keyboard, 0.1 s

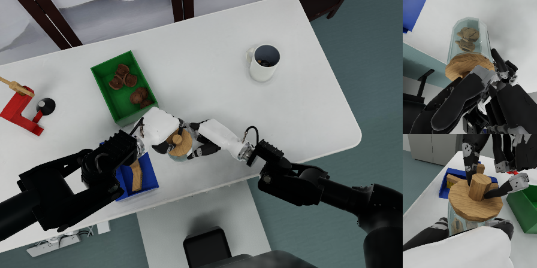R -50 749 183, -87 40 -28, -38 -20 90, 70, tips -18 122 190, -11 196 186, -25 143 149, -46 147 143, -68 151 138. L -66 695 178, 47 85 -23, 44 0 90, 23, tips 44 119 189, 45 183 194, 49 130 148, 69 135 140, 89 138 129. Camera 810, 0 96 27, 100 0 0

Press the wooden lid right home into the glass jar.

R> d1 f2 l1 x13 L> f3 x16
